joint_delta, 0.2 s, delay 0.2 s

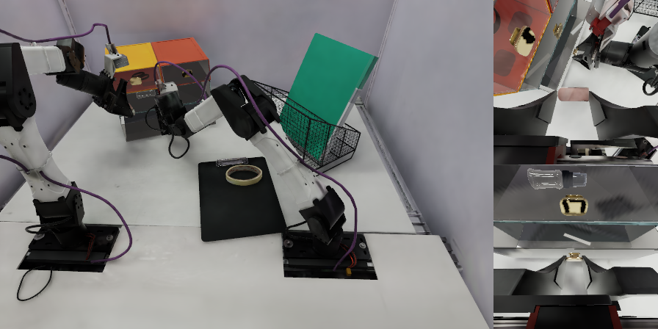R joints 52 141 100 19 27 10, 455 161 49, 87 37 -34, 40 -92 1, 35. L joints 8 89 69 -37 41 40, 373 270 157, 51 -59 -63, -72 -69 6, 66. Camera -437 -137 637, 76 3 -65, 4 -100 0

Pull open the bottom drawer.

R543390298571548526465 L500500500500500500459
